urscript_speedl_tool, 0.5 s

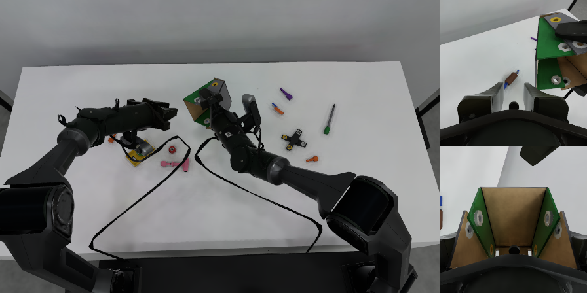R -40 728 413, -42 38 83, -27 -92 29, 89. L -150 731 402, 61 61 50, 75 -26 -61, 26. Camera 954, -2 93 38, 100 2 0

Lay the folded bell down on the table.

speedl(in_tool([0.057, 0.012, 0.011, 0.08, 0.30, -0.22]), a=5) # right
rq_move(130) # right
speedl(in_tool([-0.058, -0.108, -0.017, 0.36, -0.17, 0.12]), a=5) # left
rq_move(186) # left
